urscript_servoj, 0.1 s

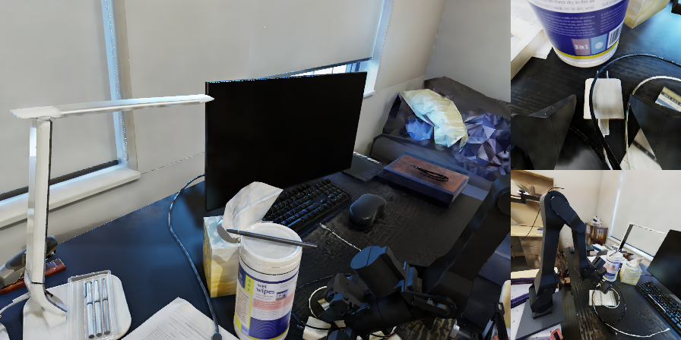R joints 13 102 21 34 0 -1, 323 78 18, 65 16 -74, 25 -97 1, 65. Camera 170 561 591, 51 -73 -45, -79 -60 8
servoj([0.2324, 1.7789, 0.3610, 0.5849, -0.0078, -0.0194])
rq_move(62)

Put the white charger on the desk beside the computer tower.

rq_move(66)
